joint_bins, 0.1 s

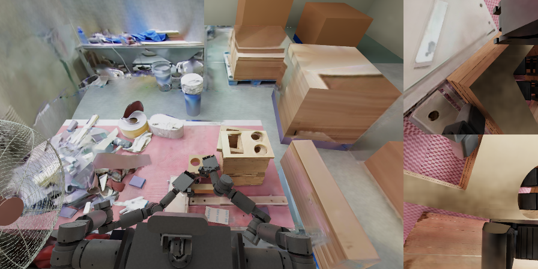R joints -66 104 -144 74 130 49 48, 577 -91 88, -4 -5 -100, -96 27 2, 64, tips -60 -59 141, -81 -136 145, -56 -154 142, -6 -90 64. L joints -119 -82 -19 67 -82 28 -135, 453 5 78, -7 -31 -95, 98 -19 -1, 42, tips -57 84 126, -65 137 125, -37 148 126, -11 105 33. Camera -100 -66 1216, 67 3 -74, 5 -100 1

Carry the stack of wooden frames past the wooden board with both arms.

129 129 128 128 128 129 127 26 128 128 128 128 128 128 128 128 128 128 128 128 128 130 127 131 126 127 131 0 128 128 128 128 128 128 128 128 128 128 128 128
